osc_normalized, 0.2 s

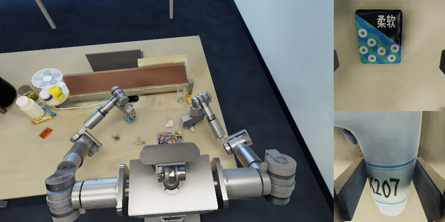R 461 -168 21, -1 0 -100, 34 -94 -1, 34. L 549 251 81, 5 -5 -100, -69 -72 0, 80. Camera -118 10 1237, 51 -2 -86, -6 -100 -2

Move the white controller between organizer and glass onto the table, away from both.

[-0.040, -0.098, 0.134, -0.007, 0.007, -0.031, 0.43, 0.000, 0.000, 0.000, 0.000, 0.000, 0.000, -1.00]
